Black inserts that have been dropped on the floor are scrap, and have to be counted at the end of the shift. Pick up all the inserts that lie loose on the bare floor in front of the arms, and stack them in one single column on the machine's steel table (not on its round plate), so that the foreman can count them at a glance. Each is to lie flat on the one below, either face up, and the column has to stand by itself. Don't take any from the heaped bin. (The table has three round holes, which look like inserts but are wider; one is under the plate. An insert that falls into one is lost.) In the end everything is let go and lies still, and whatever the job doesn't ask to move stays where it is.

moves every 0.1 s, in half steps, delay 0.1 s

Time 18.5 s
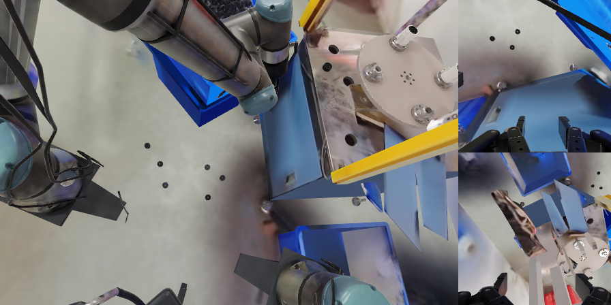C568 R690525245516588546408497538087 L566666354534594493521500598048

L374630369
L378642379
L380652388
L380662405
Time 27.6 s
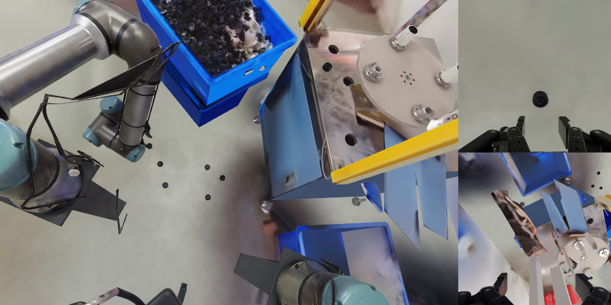C568 R690525245516588546408497538087 L457797360533594490529500596048

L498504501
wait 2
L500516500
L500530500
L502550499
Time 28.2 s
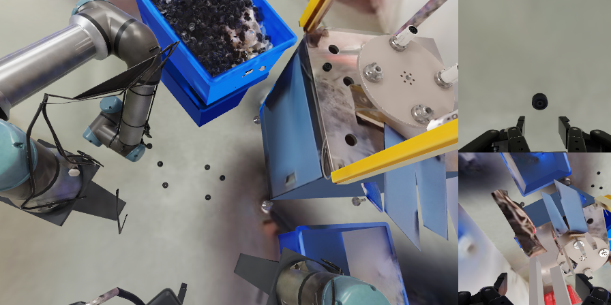C568 R690525245516588546408497538087 L457798360533594490529500596048

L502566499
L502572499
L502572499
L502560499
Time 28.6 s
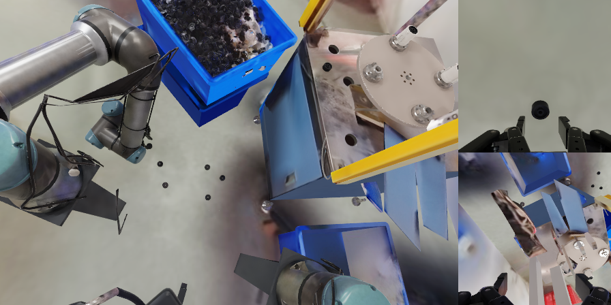C568 R690525245516588546408497538087 L457806360533594490529500596048

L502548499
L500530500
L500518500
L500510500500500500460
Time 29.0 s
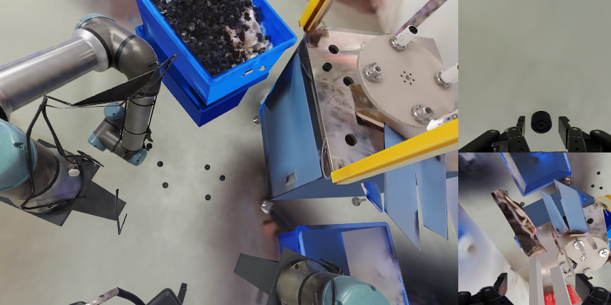C568 R690525245516588546408497538087 L457811360533594490529500596048

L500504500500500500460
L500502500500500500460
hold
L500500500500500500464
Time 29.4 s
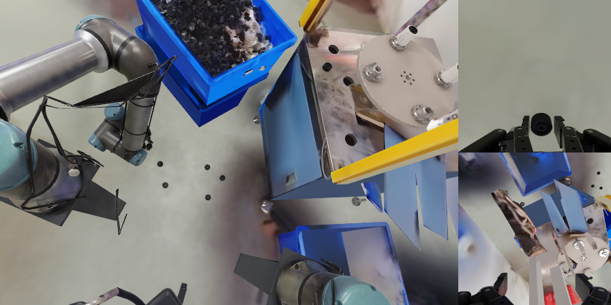C568 R690525245516588546408497538087 L457812360533594490529500596028

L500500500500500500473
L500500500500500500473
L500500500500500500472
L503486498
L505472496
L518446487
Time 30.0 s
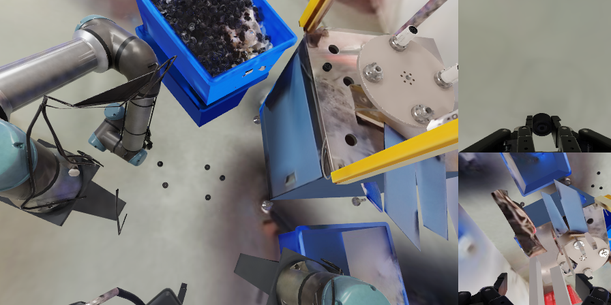C568 R690525245516588546408497538087 L456811360533594490529500596028

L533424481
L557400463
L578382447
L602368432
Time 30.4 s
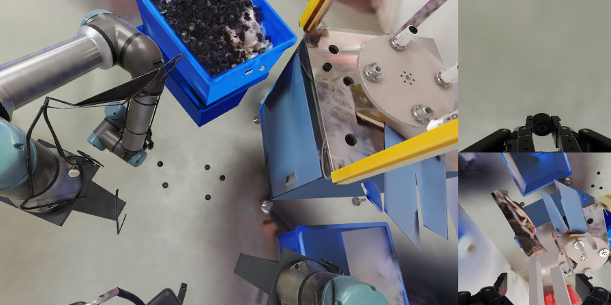C568 R690525245516588546408497538087 L460804358533594490529500596028

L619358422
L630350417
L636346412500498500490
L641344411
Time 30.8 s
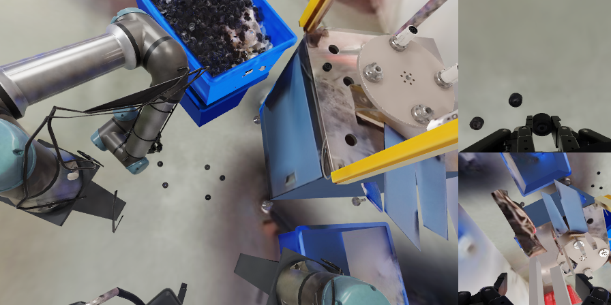C568 R690525245516588546408497538087 L475785348533594490529500596028

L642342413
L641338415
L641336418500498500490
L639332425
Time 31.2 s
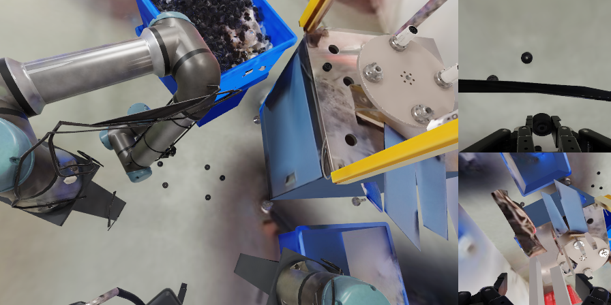C568 R690525245516588546408497538087 L492766338533594490528501596028

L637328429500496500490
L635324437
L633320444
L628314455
